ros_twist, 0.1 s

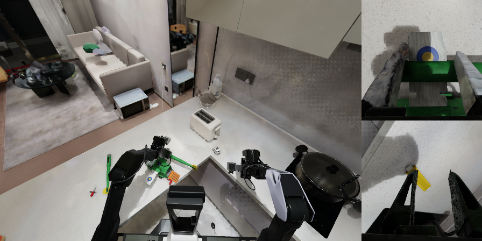R 384 -336 141, 52 -8 -85, 84 -10 53, 33. L 506 120 90, 58 -27 -77, -43 -90 -1, 56. Camera -50 2 966, 70 3 -72, 4 -100 0

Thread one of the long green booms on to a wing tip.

right_twist: {linear: {x: 0.000, y: 0.000, z: 0.000}, angular: {x: 0.00, y: 0.00, z: 0.00}}
right_gripper: {position: 0.033}
left_twist: {linear: {x: -0.044, y: 0.020, z: -0.003}, angular: {x: 0.00, y: 0.00, z: 0.00}}
left_gripper: {position: 0.056}
